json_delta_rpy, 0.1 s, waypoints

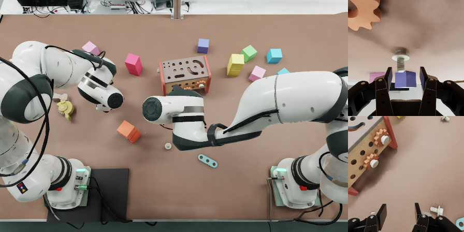R 241 -11 180, 31 -30 -90, -69 -72 0, 51. L 458 446 44, 56 51 -65, -66 75 2, 50. Camera -87 27 1040, 35 0 -94, 0 -100 0

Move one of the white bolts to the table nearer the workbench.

{"right": {"position": {"x": 0.9, "y": 0.0, "z": 0.3}, "rotation": {"roll": -0.1, "pitch": 0.2, "yaw": 0.0}}, "left": {"position": {"x": 8.0, "y": -1.9, "z": -13.0}, "rotation": {"roll": -1.1, "pitch": -0.4, "yaw": -0.8}, "grip": 0.56}}
